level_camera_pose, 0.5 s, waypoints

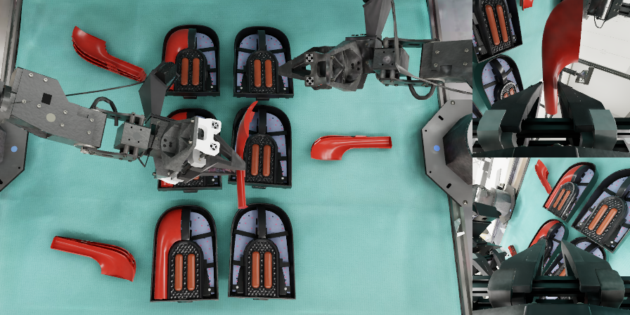R 90 603 284, -82 53 21, 57 71 41, 20. L 5 607 131, 88 45 -11, 47 -88 12, 19. Camera 791, 1 97 23, 100 -1 0
R523651321418553521557571541020 L501652283588545489547412512019

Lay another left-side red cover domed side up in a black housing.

R539658311443582504560538571021 L500655265546587483589455508000
